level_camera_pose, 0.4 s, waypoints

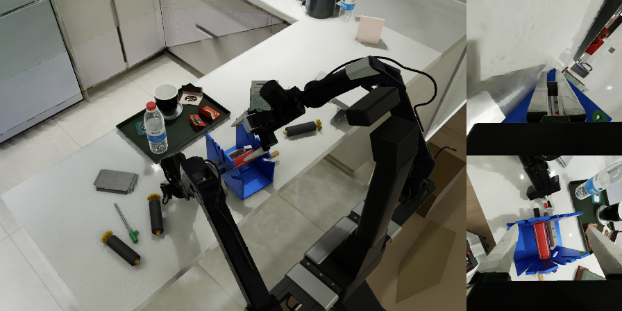R 21 939 876, -74 67 1, -38 -43 82, 98. L -119 1125 915, 18 56 81, -41 -70 58, 12. Camera 1148, 0 75 66, 100 0 0
R505735469426567501462457582098 L470781479518556581459430558012

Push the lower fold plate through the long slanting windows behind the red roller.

R505735469426567501462457582099 L474781481519556581459430558000
